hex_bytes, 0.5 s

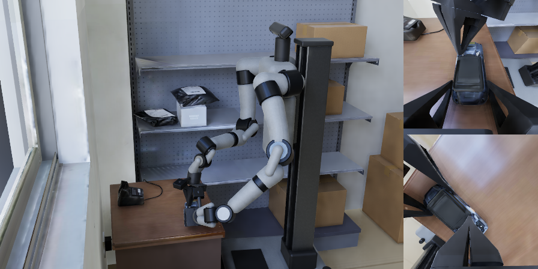R -51 892 1621, -17 96 -25, -82 1 58, 0. L -19 913 1552, -14 53 84, 99 1 16, 67. Camera 935, 0 34 94, 100 0 0

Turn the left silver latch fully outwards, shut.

7947EA83B8BB855599FFF7FD8057FC8008008005BF
